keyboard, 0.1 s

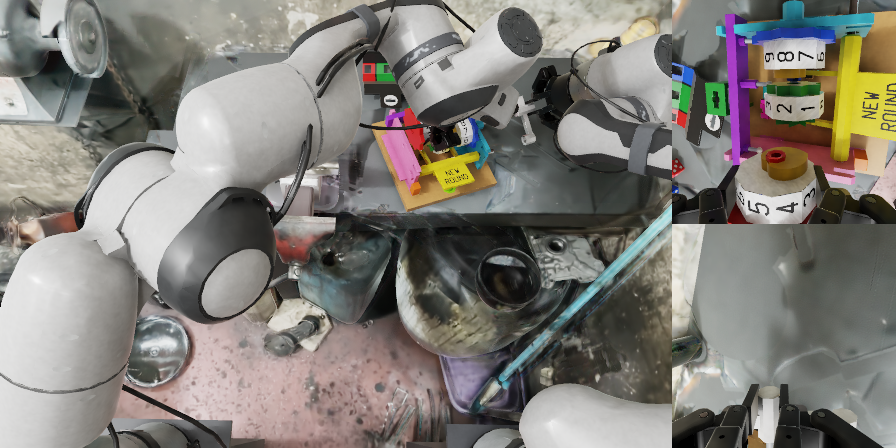R 428 835 630, -17 89 42, 31 45 -84, 20. L 175 774 538, -16 95 26, 32 30 -90, 63. Camera 922, 1 92 39, 100 -1 0

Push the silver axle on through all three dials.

R> x20 L> d1 f1 x41
